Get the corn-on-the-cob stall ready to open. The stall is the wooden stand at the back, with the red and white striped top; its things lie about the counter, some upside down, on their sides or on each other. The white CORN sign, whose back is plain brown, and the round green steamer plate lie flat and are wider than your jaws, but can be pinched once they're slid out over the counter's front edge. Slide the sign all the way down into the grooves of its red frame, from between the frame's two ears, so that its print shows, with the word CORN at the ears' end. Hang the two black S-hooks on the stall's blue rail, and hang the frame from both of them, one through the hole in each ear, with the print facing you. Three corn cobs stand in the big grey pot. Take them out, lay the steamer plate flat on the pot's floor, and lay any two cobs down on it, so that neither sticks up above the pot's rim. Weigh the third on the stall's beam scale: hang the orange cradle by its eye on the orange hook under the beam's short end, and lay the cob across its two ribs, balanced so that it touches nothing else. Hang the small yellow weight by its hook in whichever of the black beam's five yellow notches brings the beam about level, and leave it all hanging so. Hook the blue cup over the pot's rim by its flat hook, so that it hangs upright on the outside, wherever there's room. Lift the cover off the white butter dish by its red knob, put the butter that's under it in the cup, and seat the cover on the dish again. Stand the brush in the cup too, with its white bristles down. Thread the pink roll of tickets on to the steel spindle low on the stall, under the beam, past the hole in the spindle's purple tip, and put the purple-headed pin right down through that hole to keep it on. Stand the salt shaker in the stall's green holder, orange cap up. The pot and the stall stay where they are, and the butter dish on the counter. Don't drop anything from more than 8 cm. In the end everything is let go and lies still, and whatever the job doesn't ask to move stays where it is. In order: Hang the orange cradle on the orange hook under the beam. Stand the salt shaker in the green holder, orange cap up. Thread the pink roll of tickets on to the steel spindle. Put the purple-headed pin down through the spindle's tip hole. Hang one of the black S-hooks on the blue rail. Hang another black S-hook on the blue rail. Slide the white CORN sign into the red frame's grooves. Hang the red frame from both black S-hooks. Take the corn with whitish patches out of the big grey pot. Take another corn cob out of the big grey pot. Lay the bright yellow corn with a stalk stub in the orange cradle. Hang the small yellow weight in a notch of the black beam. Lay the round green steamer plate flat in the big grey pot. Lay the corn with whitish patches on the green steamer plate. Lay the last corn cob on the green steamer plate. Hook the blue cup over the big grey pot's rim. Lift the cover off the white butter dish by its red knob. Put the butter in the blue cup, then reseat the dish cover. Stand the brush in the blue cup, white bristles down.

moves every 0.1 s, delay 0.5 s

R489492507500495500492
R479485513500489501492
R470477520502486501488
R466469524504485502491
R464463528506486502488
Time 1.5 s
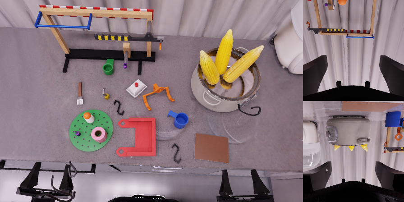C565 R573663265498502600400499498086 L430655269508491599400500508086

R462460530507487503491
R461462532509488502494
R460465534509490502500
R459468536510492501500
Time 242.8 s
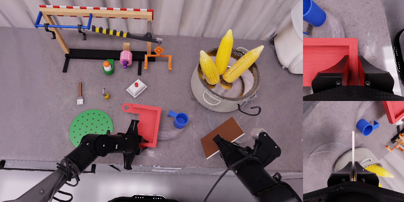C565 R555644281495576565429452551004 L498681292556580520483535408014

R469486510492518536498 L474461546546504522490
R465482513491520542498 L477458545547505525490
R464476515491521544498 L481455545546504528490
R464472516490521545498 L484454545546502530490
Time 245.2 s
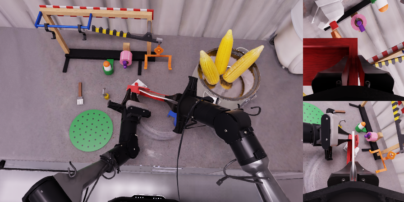C565 R513638315447565555526451583004 L486666337502511599414450507014

L496480500507499500490
R499503500 L497489500504499500490
R499503500 L498496501
R500503500
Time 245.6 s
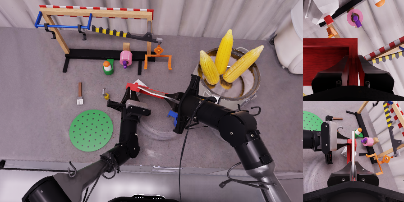C565 R513632314444560557528449581004 L486662338501506600414449504014

R499503499
R499503500
R500503500
R500502500
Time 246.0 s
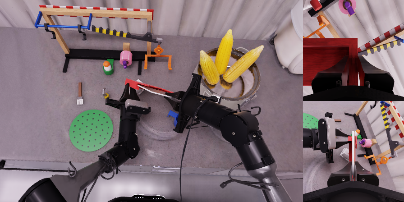C565 R513631315443559558529449581004 L486655338501498600415448500014

R500502500
R500502499
R500502499
R500502500
R500502500
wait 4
R501503502500500499498
R501504504500500498498
R502504505
R502503505500500497498
R503501506501500497498
R503499505501500497498
R503499505502500497498
R503498503
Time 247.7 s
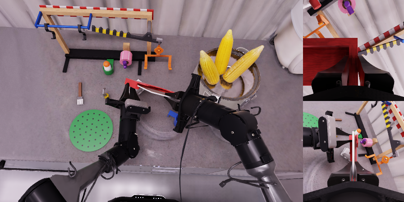C565 R513633315443560557529450582004 L486655338501498600414448499014

R503497502
R502497502
R502497502
R502496502
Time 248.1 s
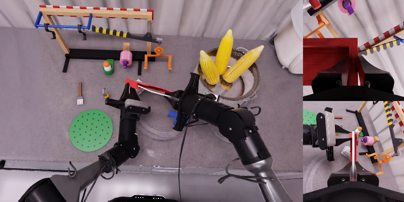C565 R513634316445562556528450582004 L486655338501498600414448499014

R502497501
R500500503
R498503504
R497503505
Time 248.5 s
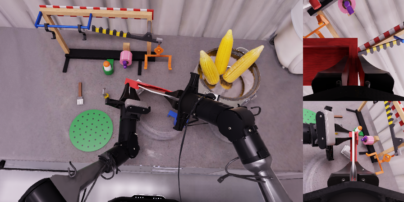C565 R513634317445562556527450582004 L486655338501498600414448499014

R496504506
R496503507
R496502506
R495503505
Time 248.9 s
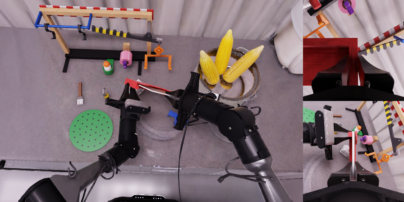C565 R513634317445562556527449582004 L486655338501498600414448499014

R494504506
R494504506
R494506506
R494506506
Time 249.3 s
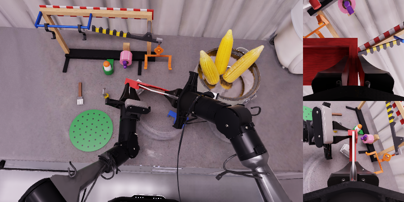C565 R513636319446563556527449582004 L486655338501498600414448499014

R494506506
R495507506500500500498
R495506506
R495505505
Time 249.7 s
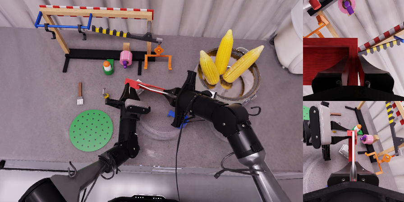C565 R512637320446562557527449582004 L486655338500498600415448499014

R495506505
R495506505
R495505505
R495505505
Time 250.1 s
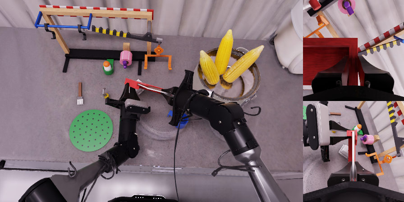C565 R510640322446562556527449582004 L486656338500498600415448499014

R495505505
R495505505
R495505505500499501498
R495505505
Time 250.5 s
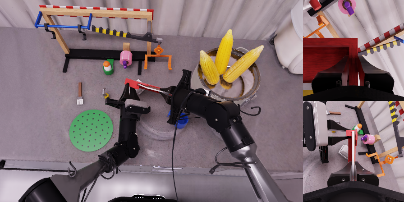C565 R509642324446563556527449582004 L486656338501498600414448500014

R496504504
R496503504
R495503504
R495503504
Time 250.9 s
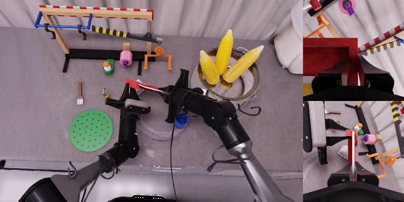C565 R508643325446563556527450582004 L486656338501498600414448500014

R495503504
R495503504
R496503503
R496503503
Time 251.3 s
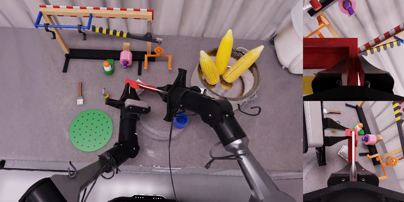C565 R507645327445563555526450583004 L486656338501498600414448500014

R496503504
R496503504
R496503504
R496504504
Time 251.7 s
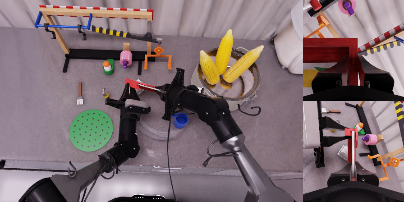C565 R506647328445563555526450583004 L486656338501498600415448500014

R496503503
R496503504
R496503504
R496503503
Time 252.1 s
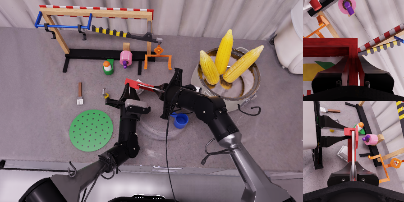C565 R505649330445563555526451583004 L486656338501498600415448500014

R496502503
R496503504500499500498
R497502503
R498501501
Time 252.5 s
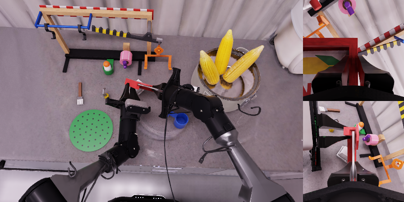C565 R504651331445563555526451583004 L486656338501498600415448500014

hold
hold
hold
hold
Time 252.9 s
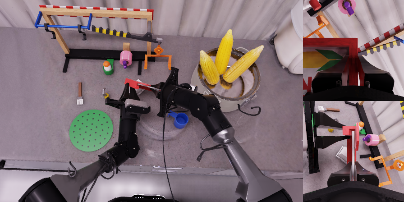C565 R502653333445563555526451583004 L485656338500498600414448499014

hold
R501501500500500500514
R501501500500500500514
R500500500500500500510
R500498499
R499497499
R499497499
R506486490
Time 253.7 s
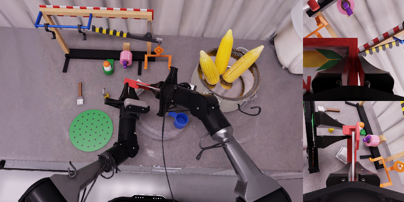C565 R502654333445563554525450583016 L485655338500498600414448499014

R513476482
R519468475
R522465472
R519473476
R515481480
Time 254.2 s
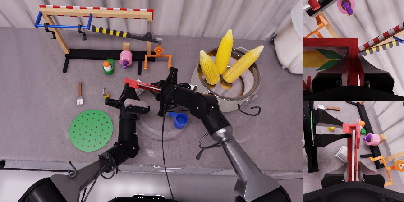C565 R502654333445563554525450583017 L485655338500498600414448499014

R509493488498500498500
R505501494497500498500
R502505498498500498500
R502505499
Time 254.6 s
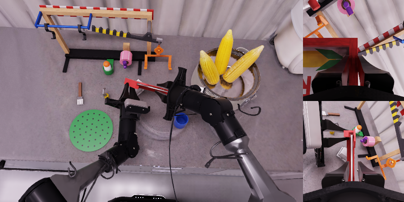C565 R507642326444561556527449582017 L485655338500498600414448499014

R501504499
R501504499
R501504499
R500503499
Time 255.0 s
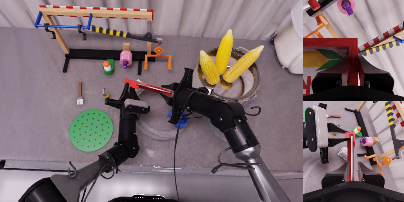C565 R510638322444562556526450582017 L485655338500498600414448499014

R500502500
hold
hold
hold
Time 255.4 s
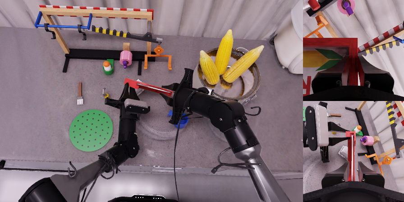C565 R510638322445562555526450582017 L485655338500498600414448499014

R518497497506497494500 L487497508496502495490
R536493494512495488500 L473495517493505490490
R556490488519492480500 L454493522489506484490
R566488483523491475500 L442495522486506481490
R569492477524489470500 L437500515483505481490
R569497475524488467500 L436504510481505482490
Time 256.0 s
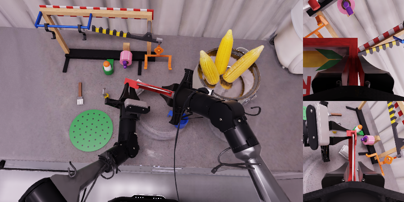C565 R511639322445563555525450583017 L485655338500498600414449500014

R567503470522488464500 L437509513479503484490
R565507468520488462500 L438513519478501485490
R562513464518488459500 L441512527479498487490
R560517461516487457500 L443511533481496488490
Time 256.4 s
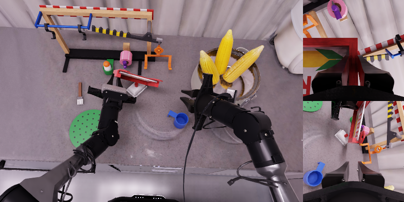C565 R529636317454562563507432573017 L470651345506509599407465509014

R555523458513487455500 L442516532482494490490
R552526457511486454500 L441521527482493490490
R546531457507487453500 L444523518483493491490
R541534458505487453500 L448522512484493491490
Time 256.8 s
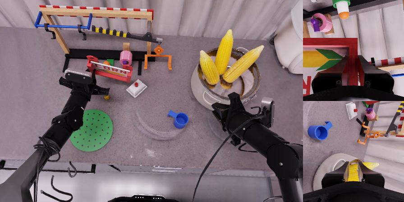C565 R552635304469561573469421552017 L449651351511529595403482517014

R532533461502488457500 L457521507486493491490
R526530464501489459500 L465519504488493492490
R519525472500491467500 L481514505492495493490
R515523479498493473500 L494510507496498493490
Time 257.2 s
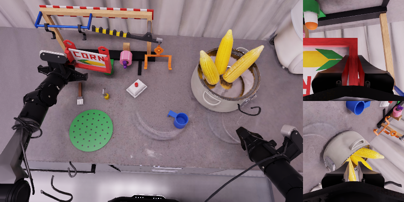C565 R570640287488559580427440533017 L428655362507546588401489513014

R510516492497496485500 L502505506499499493490
R505511501497498495500 L505501504500499493490
R504508506497500500500 L506499502501499493490
R503507507496500502500 L506497502501499493490
